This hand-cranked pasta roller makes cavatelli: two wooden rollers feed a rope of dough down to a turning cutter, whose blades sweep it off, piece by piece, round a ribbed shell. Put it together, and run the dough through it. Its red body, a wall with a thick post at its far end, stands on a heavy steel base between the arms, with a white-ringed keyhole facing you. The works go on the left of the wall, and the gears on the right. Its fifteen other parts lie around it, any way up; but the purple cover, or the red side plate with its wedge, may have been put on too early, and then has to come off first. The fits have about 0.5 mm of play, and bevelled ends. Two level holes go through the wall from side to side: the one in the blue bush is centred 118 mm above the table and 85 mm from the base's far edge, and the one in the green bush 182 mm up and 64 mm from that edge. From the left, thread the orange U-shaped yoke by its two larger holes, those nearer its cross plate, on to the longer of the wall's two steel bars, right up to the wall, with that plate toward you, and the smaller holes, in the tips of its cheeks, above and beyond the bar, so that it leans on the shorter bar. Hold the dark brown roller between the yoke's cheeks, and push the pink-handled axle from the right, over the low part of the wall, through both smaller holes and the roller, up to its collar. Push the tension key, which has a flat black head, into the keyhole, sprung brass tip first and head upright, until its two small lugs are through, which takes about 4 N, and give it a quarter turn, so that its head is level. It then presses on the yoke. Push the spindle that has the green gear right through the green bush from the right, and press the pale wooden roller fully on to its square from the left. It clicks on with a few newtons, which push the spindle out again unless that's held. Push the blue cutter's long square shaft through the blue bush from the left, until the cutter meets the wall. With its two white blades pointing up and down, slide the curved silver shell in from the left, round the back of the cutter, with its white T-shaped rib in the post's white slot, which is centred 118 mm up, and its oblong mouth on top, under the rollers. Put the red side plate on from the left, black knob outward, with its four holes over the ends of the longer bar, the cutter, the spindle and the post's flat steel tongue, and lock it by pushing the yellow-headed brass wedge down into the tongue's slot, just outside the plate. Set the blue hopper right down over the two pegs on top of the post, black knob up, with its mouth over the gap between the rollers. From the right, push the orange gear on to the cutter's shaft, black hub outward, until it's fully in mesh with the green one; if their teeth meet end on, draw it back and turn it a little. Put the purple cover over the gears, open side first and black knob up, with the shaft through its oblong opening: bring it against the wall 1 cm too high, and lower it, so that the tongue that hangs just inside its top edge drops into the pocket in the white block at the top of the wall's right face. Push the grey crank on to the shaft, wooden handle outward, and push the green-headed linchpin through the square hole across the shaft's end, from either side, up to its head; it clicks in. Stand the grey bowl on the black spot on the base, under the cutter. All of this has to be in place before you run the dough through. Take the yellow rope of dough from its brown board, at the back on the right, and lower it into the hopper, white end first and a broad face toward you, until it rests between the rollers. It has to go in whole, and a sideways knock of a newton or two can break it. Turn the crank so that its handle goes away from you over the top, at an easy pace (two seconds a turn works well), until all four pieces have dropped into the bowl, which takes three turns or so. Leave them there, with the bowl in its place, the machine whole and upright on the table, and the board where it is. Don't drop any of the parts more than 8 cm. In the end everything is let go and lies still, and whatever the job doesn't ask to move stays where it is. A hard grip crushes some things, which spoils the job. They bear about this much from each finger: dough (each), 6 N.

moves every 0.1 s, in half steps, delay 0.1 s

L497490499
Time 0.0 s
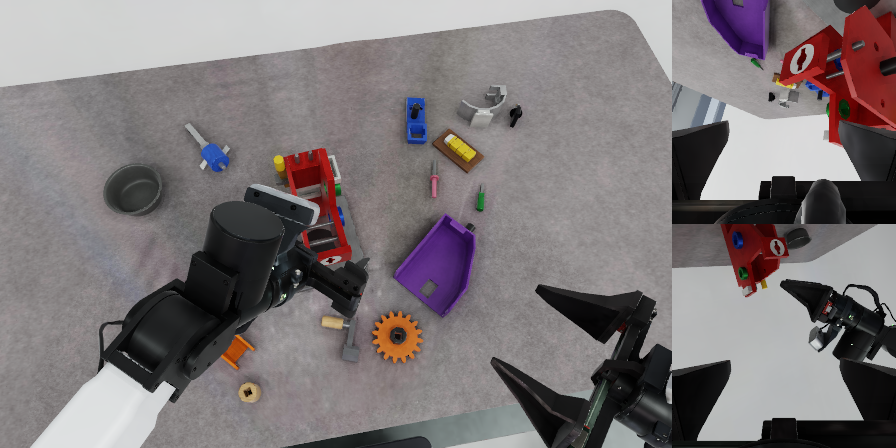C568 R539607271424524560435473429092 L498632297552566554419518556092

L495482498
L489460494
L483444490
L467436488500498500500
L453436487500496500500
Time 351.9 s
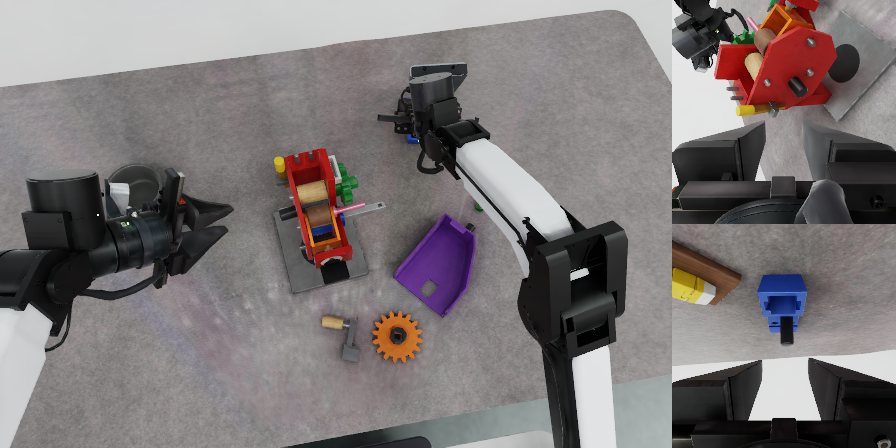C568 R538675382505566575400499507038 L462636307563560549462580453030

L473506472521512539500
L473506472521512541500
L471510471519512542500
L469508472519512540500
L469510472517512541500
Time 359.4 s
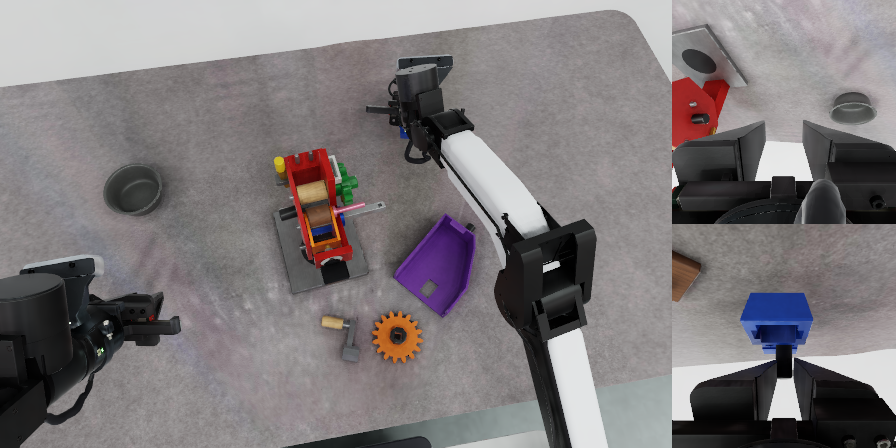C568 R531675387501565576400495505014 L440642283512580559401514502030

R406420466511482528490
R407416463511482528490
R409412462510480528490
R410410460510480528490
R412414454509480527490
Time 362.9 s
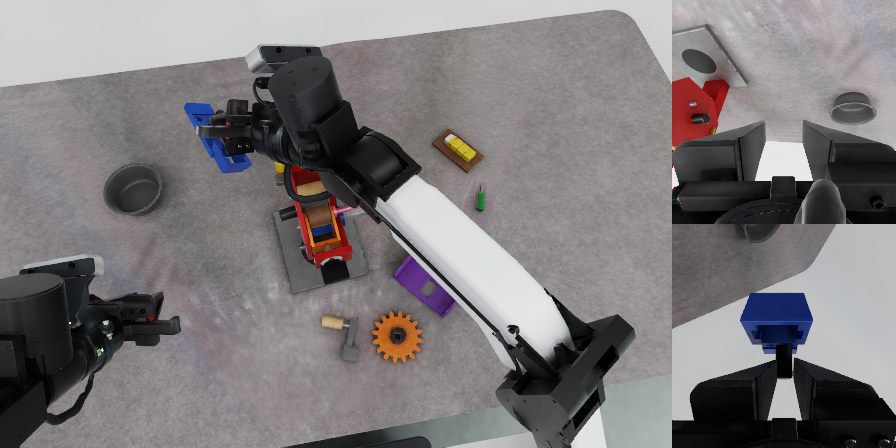C568 R459620336422541548438436455014 L440642283512580559401513502030

R499490498
R500496500
hold
hold
hold
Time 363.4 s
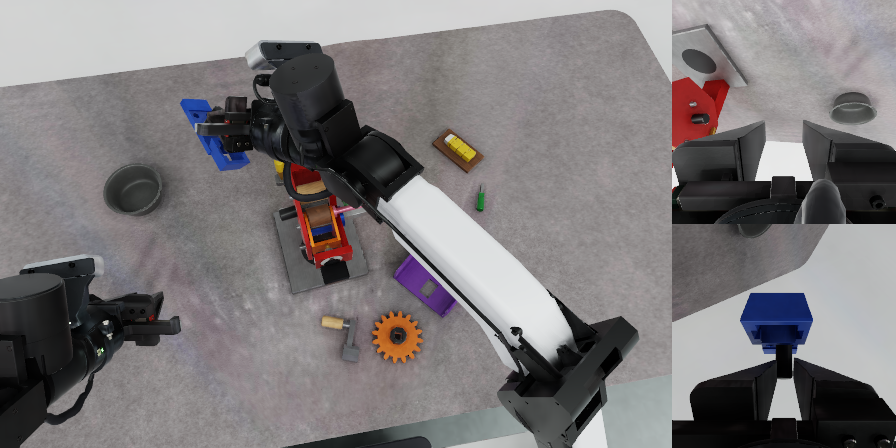C568 R459619336422539548439435454014 L440642283512580559401513502030

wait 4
R502500499500502496490
R503500501502504490490
R506504500502510480490
R513516501503516471490
R527526497502520462490
R535526496504520457490
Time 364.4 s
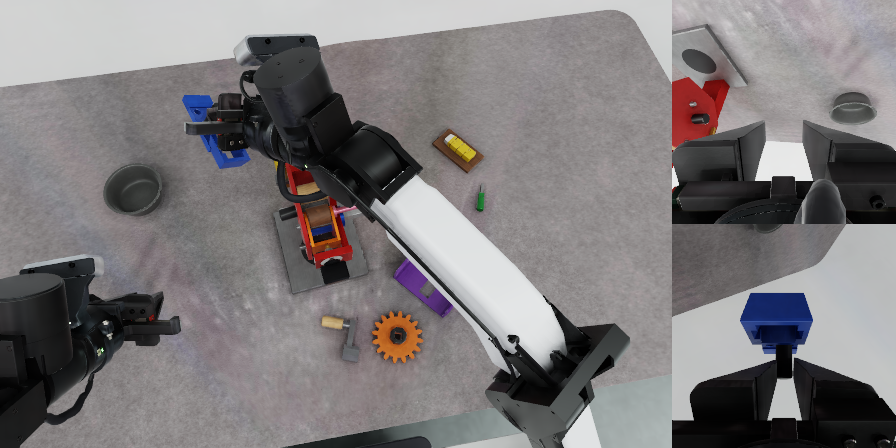C568 R461616335429546554430444456014 L440642283512580559401513502030

R546526496506520456490
R554530495506520456490
R562528494504520457490
R568518491506520456490
R573512489507518458490
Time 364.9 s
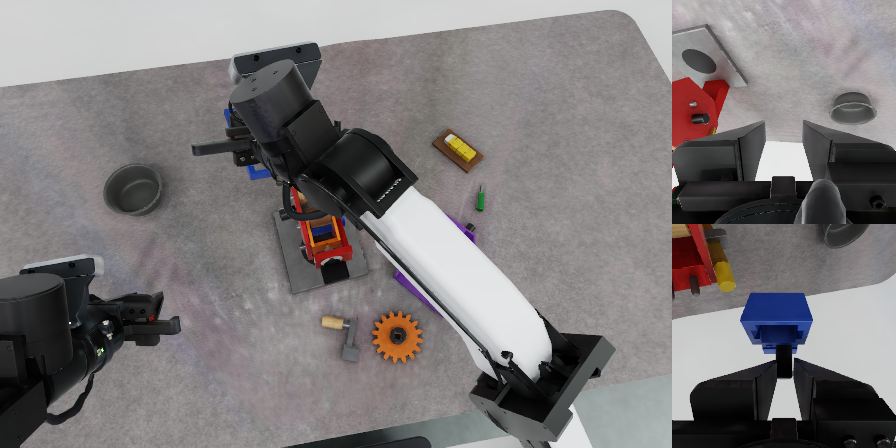C568 R471620334455561565411472465014 L440642283512580559401513502030

R571514488507514460490
R549512493504510472490
R537516495504508479490
R534524493503506481490
R531520496505506485490
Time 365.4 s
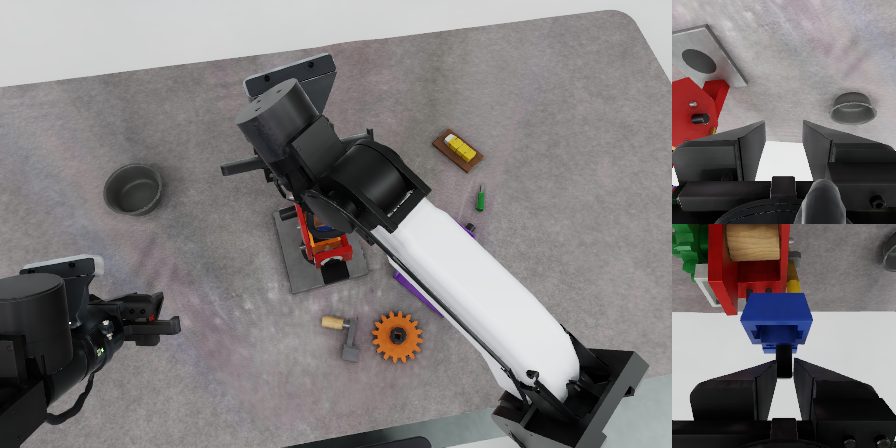C568 R484624331476567570404496472014 L440642283512580559401513502030

R520512500505506491490
R512512502502504495490
R507516501
R507516501
R505510502
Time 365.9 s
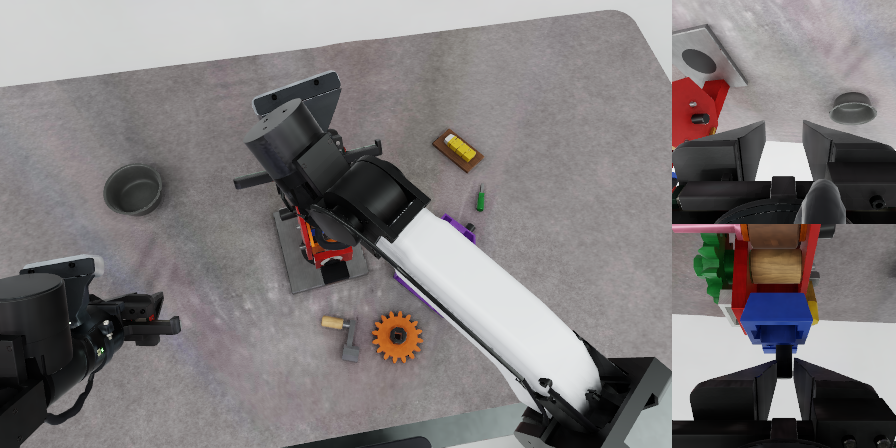C568 R486628330479567571404499473014 L440642283512580559401513502030

R505508502
R505510502
R505506502
R505502502
R505500502
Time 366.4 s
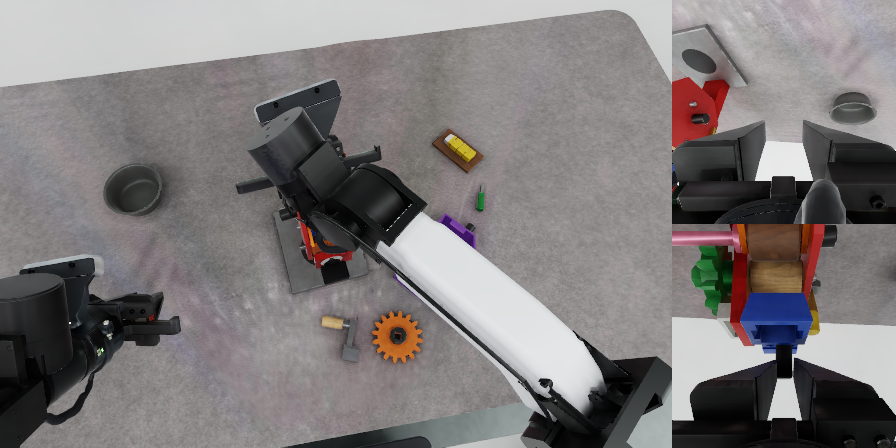C568 R486630330479567571404499473014 L440642283512580559401513502030

R507500501
R507500501
R507500501
R505500502
R504500500
